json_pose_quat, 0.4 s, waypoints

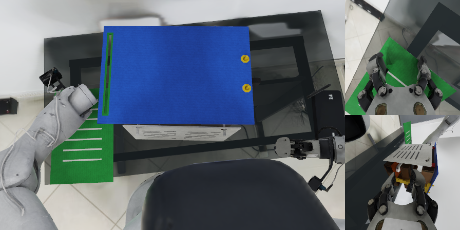R 213 -302 224, 12 91 -39, 18 37 91, 39. L 531 405 18, 39 41 -82, 57 -81 -13, 85. Camera 185 28 1056, 20 -2 -98, -11 -99 0
{"right": {"position": [0.213, -0.302, 0.224], "rotation": [0.001, 0.109, 0.827, 0.551], "gripper": 0.039}, "left": {"position": [0.531, 0.405, 0.018], "rotation": [0.146, -0.915, -0.271, -0.259], "gripper": 0.085}}

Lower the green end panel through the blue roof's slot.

{"right": {"gripper": 0.040}, "left": {"position": [0.498, 0.404, 0.010], "rotation": [0.146, -0.918, -0.274, -0.246]}}
